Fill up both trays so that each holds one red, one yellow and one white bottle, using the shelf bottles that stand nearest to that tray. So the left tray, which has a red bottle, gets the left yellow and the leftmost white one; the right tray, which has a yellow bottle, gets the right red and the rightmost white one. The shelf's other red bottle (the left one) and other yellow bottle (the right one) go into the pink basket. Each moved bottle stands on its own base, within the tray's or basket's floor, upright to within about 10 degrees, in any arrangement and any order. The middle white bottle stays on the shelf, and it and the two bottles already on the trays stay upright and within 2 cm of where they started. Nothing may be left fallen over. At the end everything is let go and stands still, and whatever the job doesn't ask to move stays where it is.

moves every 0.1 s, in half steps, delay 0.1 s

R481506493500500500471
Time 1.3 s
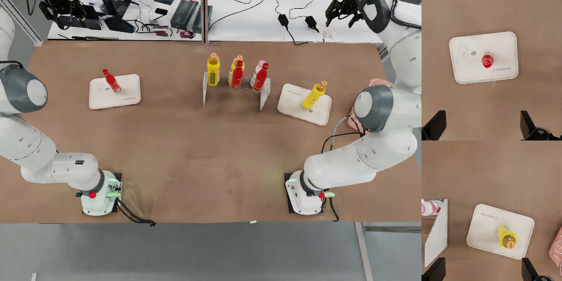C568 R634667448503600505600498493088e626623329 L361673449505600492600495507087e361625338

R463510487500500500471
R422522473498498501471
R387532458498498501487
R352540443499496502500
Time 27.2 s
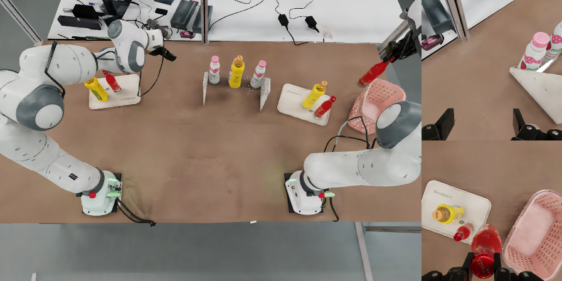C568 R694681418500600508600500499027e634621309 L455719460541580543573500432072e379626335

R684514535501494502490 L636524544502500499500
R680532536500494500490 L637524546
R676550537500492500490 L635526546502500499500
R652588540500492500490 L633526549
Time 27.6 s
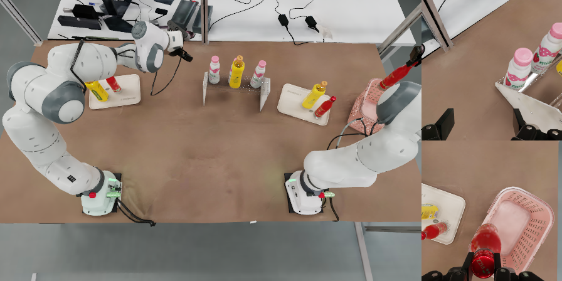C568 R721686416500600508600500499027e640623323 L476723463542580542571499430072e389633344

R633620539500492500490 L633528549
R589650538502492499490 L625528547501498502500
R556666537502492501490 L620526546
R523658533502492501490 L601522543
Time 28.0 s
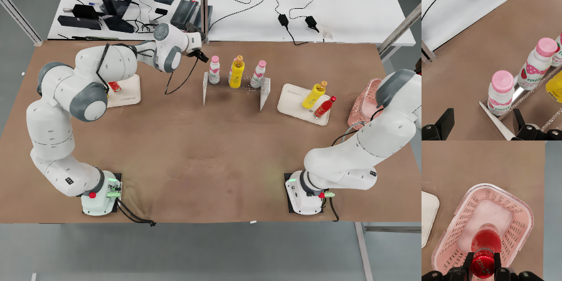C568 R740704417501600506600499499027e647629336 L496728467543580542570499429072e399643351

R503644526505494503490 L586518541
R494608522505494503490 L560514538
R489578522507494504490 L542512532
R492540523507492504490 L520504528
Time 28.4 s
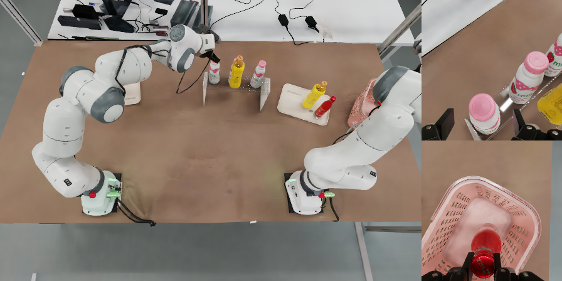C568 R743726418501600505600499499027e649632342 L509733469544580541569499428072e408652356

R494514522509492504490 L506498521
R496502524509494504490 L496492518
R496498524507494504490 L493490514
R496498522507494502490 L493490512
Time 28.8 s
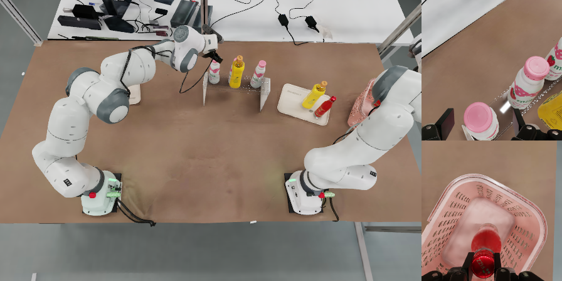C568 R742730418501600505600499499027e650633343 L512734471544580542569499428072e410656357

R496498522507494502490 L492490510
R497498519505494503490 L494492510
R499498513 L495496505
R502498508
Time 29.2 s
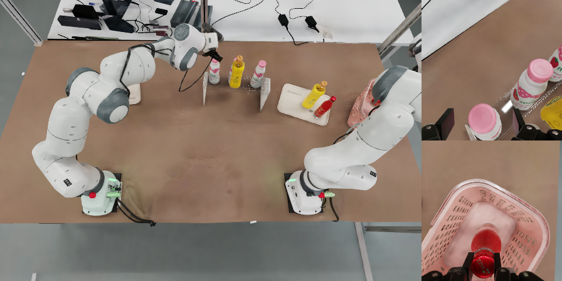C568 R741730420500600508600500502027e650633343 L511733472542580543571500430072e410656357

R505498505
R503498503
hold
hold
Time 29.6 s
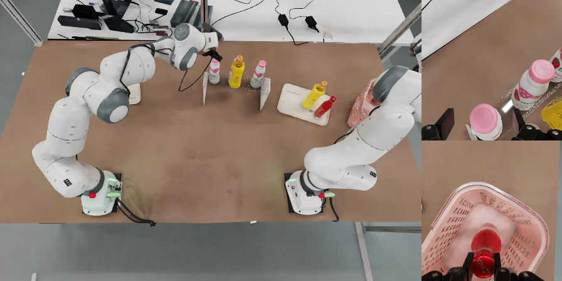C568 R742729421500600509600500503027e650633343 L511733473542580543572500430072e410656357

R500504500
R499504498
hold
hold
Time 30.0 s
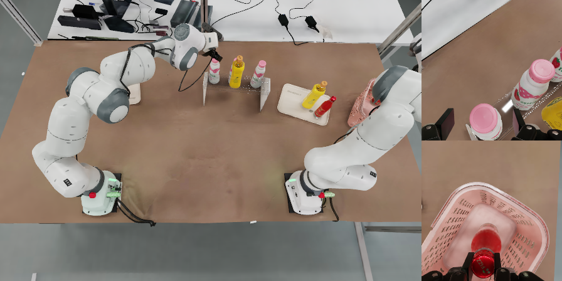C568 R742730421500600508600500503027e650633343 L511733473541580543572500430072e410656357

hold
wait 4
R500512500 L501506504
R500526500 L502514506
R500548500 L502528508
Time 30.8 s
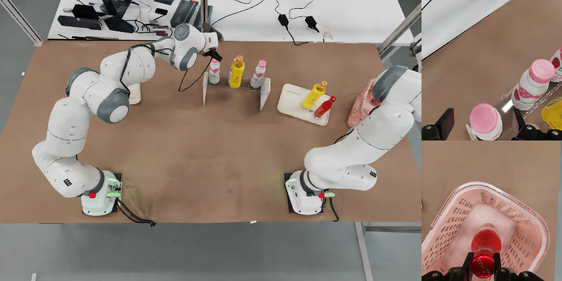C568 R742730421499600508600501503027e651634344 L511733473541580543572500430072e410656357

R500566500 L502540508
R502578499 L505546509
R502582499 L505548509
R499570498 L505540509
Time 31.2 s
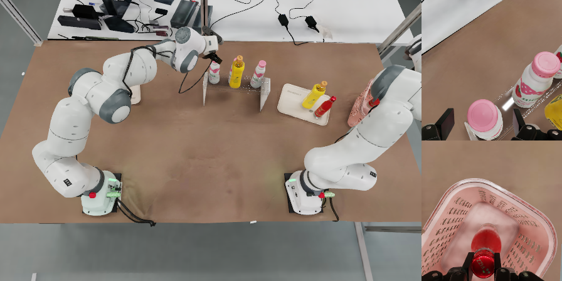C568 R742738421498600507600501502027e652635347 L511739472541581542572500430072e411658358

R498554499 L504530507
R496536499 L504518507
R496524499 L504512507
R496514499505498496490 L504504507
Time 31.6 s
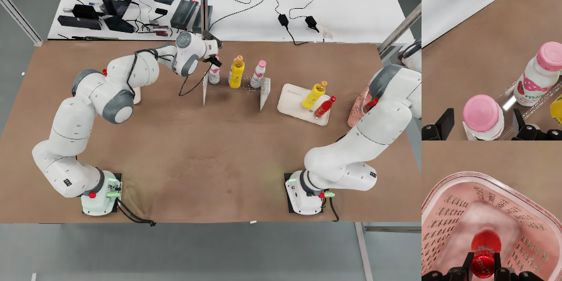C568 R742746421499600506600501502027e653638349 L511744473540581542572501430072e412660359

R496508499505498496490 L504500507
R493506498 L504498507
R493506498 L504498507
R493504498 L504500505
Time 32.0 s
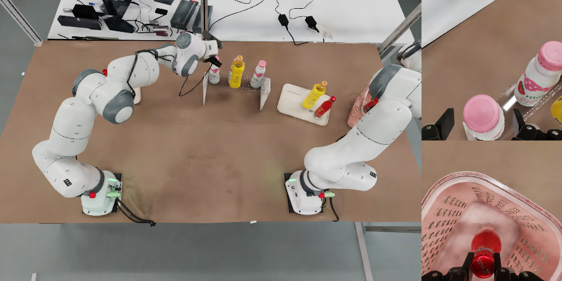C568 R743747421499600506600501502027e653638349 L511744473541581543572501430072e412661359

R491502496 L505502503
R490502494
R490502494
R491502496
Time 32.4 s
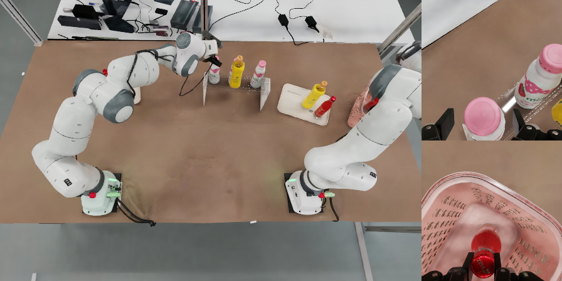C568 R743747421501600508600499502027e653637349 L511745474541580543572500431072e411661360

R491502498
R493502498
hold
hold
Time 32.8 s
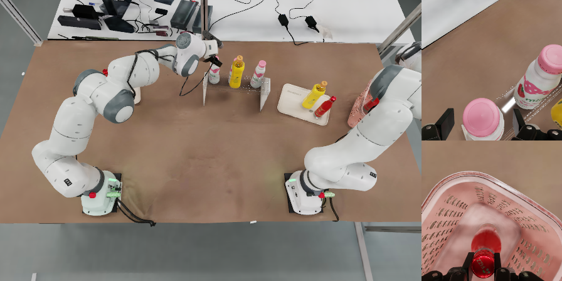C568 R742747421500600509600499503027e652637348 L512745474542580543572500430072e412662360

hold
hold
R499502498499500502534 L498500499500502500460
R499502498499500502534 L498500499500502500460
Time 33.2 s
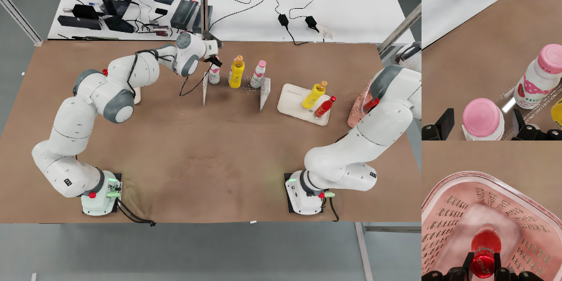C568 R742747421500600509600499503027e652637348 L512745474542580543571500430071e412662360

R499502498499500502534 L498500499500500500460
R502500499498500501526 L498500499498500501460
R505496503500500500513 L499500496498500501460
R505496503 L499498496498500501460
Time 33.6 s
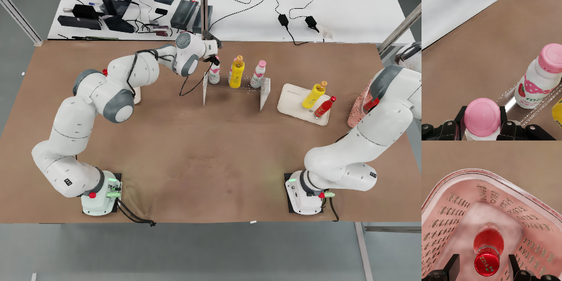C568 R741748420499600508600500503061e652637348 L511745474542580543571500430040e411662360

R505496503 L499498496498500501460
R505496503
R505476505 L499484498
R504458505 L499470498
R493420504 L498442499
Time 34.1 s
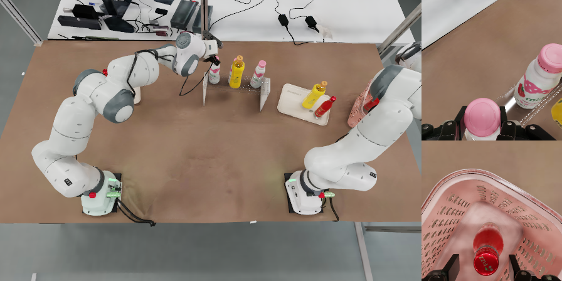C568 R741747420499600508600501503061e652636347 L512744474542580543571500430040e411661360

R482388503 L497416497
R453358502 L495382495
R428342501 L492360492
R389350505496504495500 L487344491
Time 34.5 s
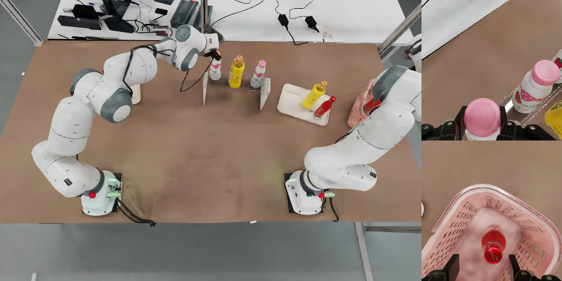C568 R738732423497599510600502504061e650633343 L513734475543580542571500429040e410659359

R365368508496504495500 L483340492
R342400508499502496500 L464352489
R329426505 L447366487501500502490
R321452503499502496500 L414402480501502502490
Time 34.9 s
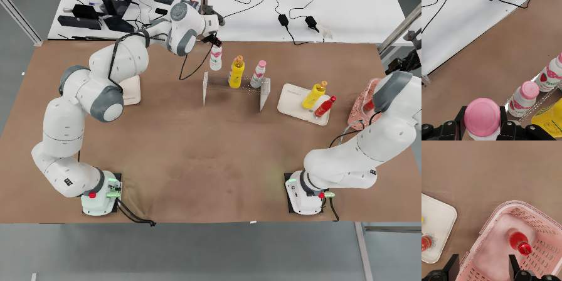C568 R719710427497599511600502505061e642626331 L511710474544580542570499429040e406651356

R318464502499502496500 L384430471499506502490
R316476500501500496500 L357474456497512503490
R316484500 L343500441497514503490
R318492502502500493500 L337522434496516501490
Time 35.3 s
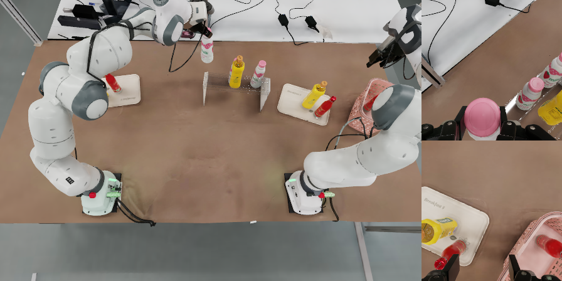C568 R691703431496599512600503508061e635622319 L497699474544580541567501426040e397641352

R323498505504500493500 L338536430498518501490
R326504508506500492500 L337542428498520501490
R327506512507502494500 L339544432500520500490
R329506513509502494500 L339542434500520500490
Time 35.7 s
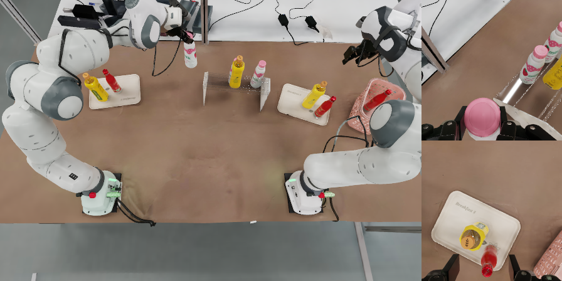C568 R662702433495599513599504511061e630620311 L475703468548580535559500419040e384632345

R330506515509500494500 L342540437500518500490
R331506517509500494500 L342538437500520500490
R331504519509500494500 L346536436500520500490
R330504521509502495500 L346534436499522498490
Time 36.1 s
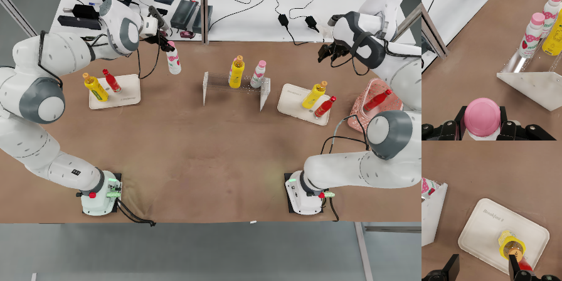C568 R634702436495599515599503514061e627620308 L452711463552580529548501412040e375626338

R330502523509502495500 L348534438498520499490
R329504526509502495500 L347534440498520499490
R330506530510502497500 L347534442498518499490
R328508538510502497500 L350534445499518496490
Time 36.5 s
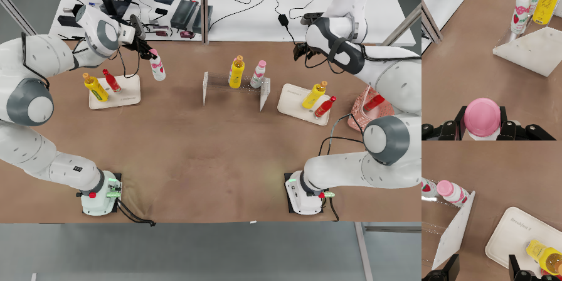C568 R606701437495598518599502516061e624620308 L430718457554581522536501407040e369624333

R328508547507502496500 L354534444499518496490
R326508554507502496500 L357536446499516496490
R323508558507502496500 L359538447499514496490
R321510559505502496500 L366538449501510496490
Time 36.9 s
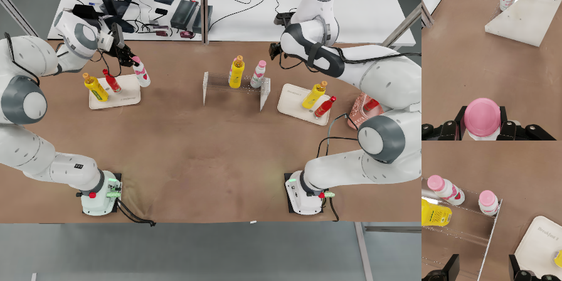C568 R579701439494598520598502518061e621620313 L407725451556581515525500403040e365623331

R319512559506502498500 L373540452500508494490
R335512557506504498500 L393538457500506494490
R351514555505504496500 L409538463498504494490
R387518549503504497500 L439534473
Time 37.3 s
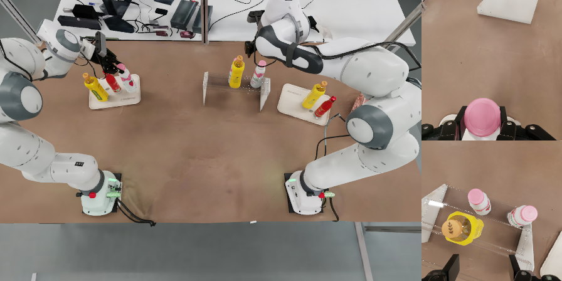C568 R553702443494597522598502520061e615623324 L388732446557581512519501402040e361623331

R416520541503506497500 L462534483
R453516533503506497500 L481526491
R478510527503506495500 L493518496
R491504521503506495500 L496510499
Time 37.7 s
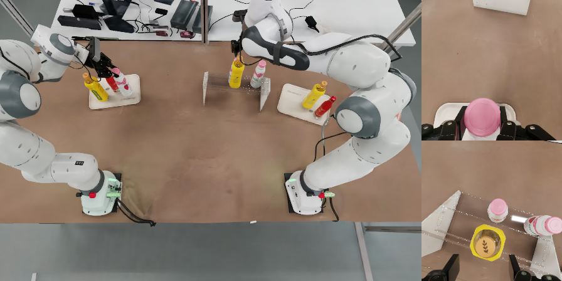C568 R540704447493597522598502521061e611625332 L382736443558581510517500402040e360623332

R496502518503506495500 L496506499
R496502516503506495500 L494504500
R495504514503506495500 L495504497
R495506512503506497500
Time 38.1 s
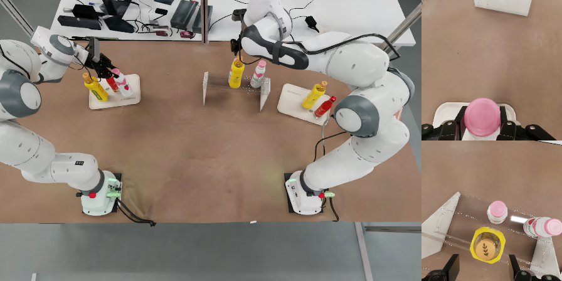C568 R540704448494597523598501520061e611626333 L381737443559580511519500402040e360623332

R494506510
R498504507 L504500499
R500502506 L504498501
R503498503 L504498501
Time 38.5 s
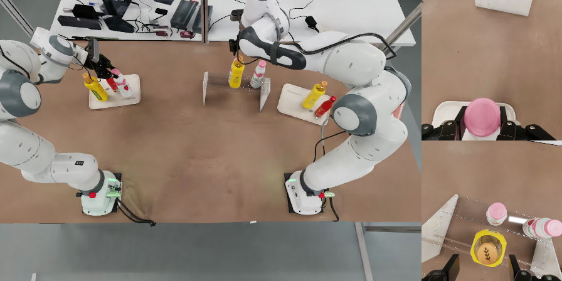C568 R539705449495597523598500518061e610627335 L381737443559580511519499402040e360623332

hold
hold
hold
hold
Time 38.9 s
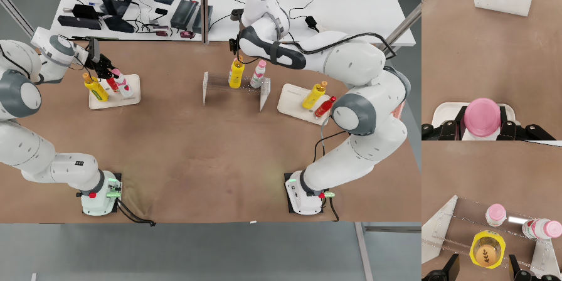C568 R539705449496597524598500518061e610627335 L382737443559580511519499402040e360623333

hold
R501522498 L500514500
R502546499 L500530500
R502568499 L500542500
R503582497 L498552501
R503568497 L497546503
R503548497 L497536503
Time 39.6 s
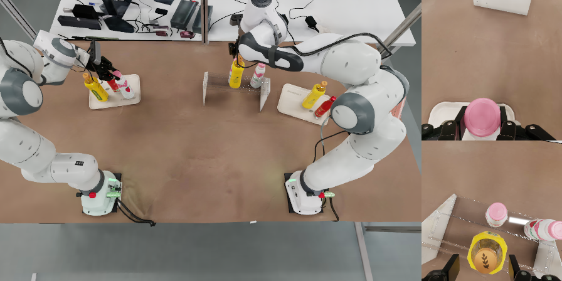C568 R539712450495597524598500518061e610627336 L382741442560579510519499402040e360624335

R503526497 L497522505
R503512495 L497512505
R503506495 L499506504
R503506495 L499504504
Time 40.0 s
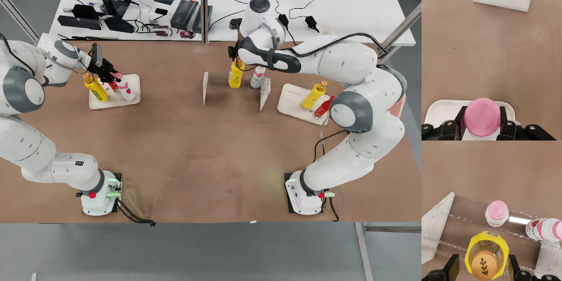C568 R539716450495597523598500518061e609628337 L382744442560580510519498402040e360625337

R503506495 L499504504
R505506495 L499504502
R505506495 L500504500
R505504495 L499504498
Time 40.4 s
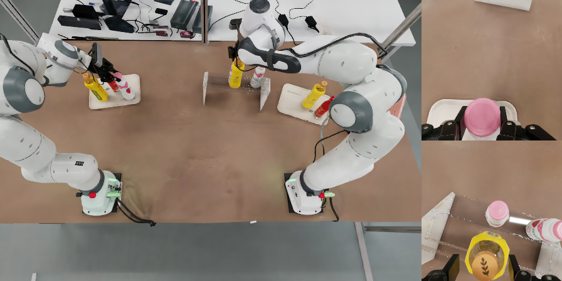C568 R539716450495597524598500518061e609628337 L381744443559580511519499402040e360625337

R505500496 L501504498
R503498497
R503496497
R503494497
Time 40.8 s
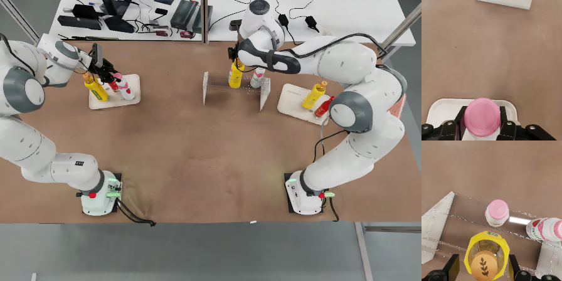C568 R539717449495597524598500518061e609628337 L381745443559580511519499402040e360625337

R503496497
R503496497
hold
hold
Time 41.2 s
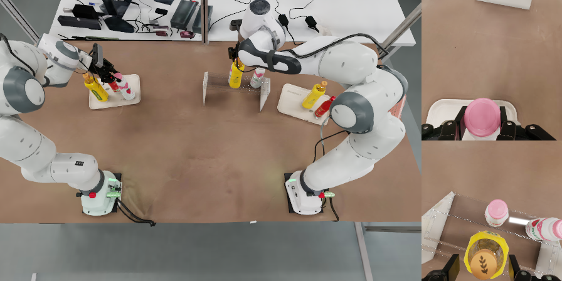C568 R539717449495597524598500518061e610627337 L382745443559580511519500402040e360625337

hold
hold
hold
R499502502498500501460 L498500501500500500534
R499502502498500501460 L498500501500500500534
